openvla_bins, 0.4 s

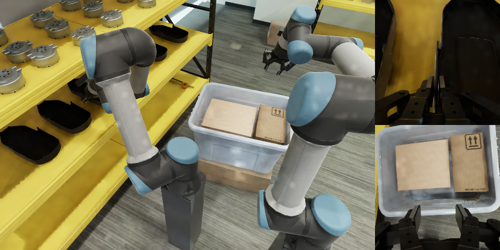R 371 -241 1134, -8 45 89, 92 37 -11, 45. L -522 -138 1366, -54 26 80, 48 -69 54, 6. Camera 952, 0 -69 -73

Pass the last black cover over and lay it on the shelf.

128 128 128 128 128 128 135 128 130 131 128 128 128 0
